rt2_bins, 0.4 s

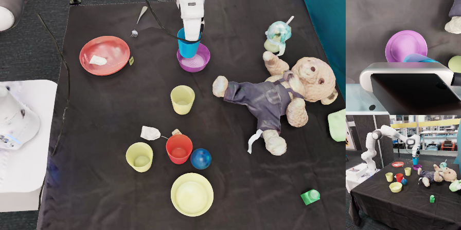R 631 184 146, 0 -12 -99, 1 -99 12, 4. Camera 542 -483 851, 3 45 -89, 100 -6 0

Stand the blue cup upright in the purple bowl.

0 141 135 99 128 128 128 255
